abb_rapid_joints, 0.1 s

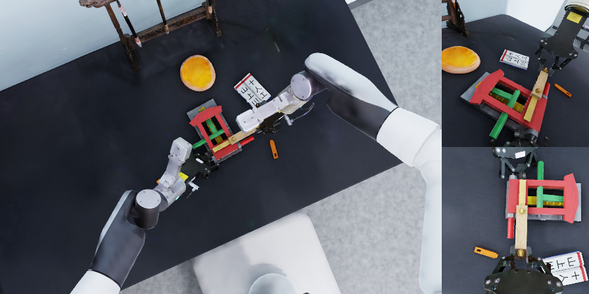R joints 83 29 -111 -57 42 4 58, 490 -101 56, -9 47 -88, 99 17 -1, 20. L joints -54 43 90 -81 -70 13 -15, 460 56 17, 35 -71 -62, -77 -59 24, 0. Camera 332 64 1274, 11 -4 -99, -34 -94 0
T_ROB_R: MoveAbsJ [82.8,28.7,-111.5,-57.3,41.8,3.6,58.3], vmax, fine, tool0;
T_ROB_R: g_MoveTo 19.5;
T_ROB_L: MoveAbsJ [-54.1,43.1,90.2,-81.3,-69.8,13.0,-14.6], vmax, fine, tool0;
T_ROB_L: g_MoveTo 0.0;

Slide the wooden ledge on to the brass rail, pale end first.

T_ROB_R: MoveAbsJ [82.8,27.3,-111.3,-57.5,42.1,5.2,57.9], vmax, fine, tool0;
T_ROB_R: g_MoveTo 0.0;
